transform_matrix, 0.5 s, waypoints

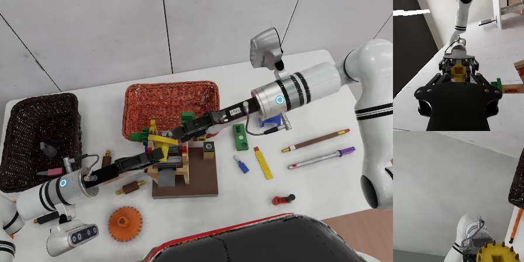R 324 14 358, -7 97 -25, 28 -22 -93, 58. L 301 69 339, 8 -97 25, 28 -22 -93, 24. Camera 112 38 792, 44 -10 -89, -21 -98 0
right matrix: 0.956 0.283 -0.073 0.324 0.138 -0.217 0.966 0.014 0.258 -0.934 -0.247 0.358; gripper: 0.058
left matrix: -0.957 0.280 0.077 0.301 -0.142 -0.220 -0.965 0.069 -0.253 -0.934 0.251 0.339; gripper: 0.024

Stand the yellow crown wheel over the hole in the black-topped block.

right matrix: 0.959 0.279 -0.057 0.324 0.122 -0.222 0.967 0.050 0.257 -0.934 -0.247 0.350; gripper: 0.059
left matrix: -0.957 0.279 0.076 0.301 -0.141 -0.221 -0.965 0.069 -0.253 -0.934 0.251 0.339; gripper: 0.000
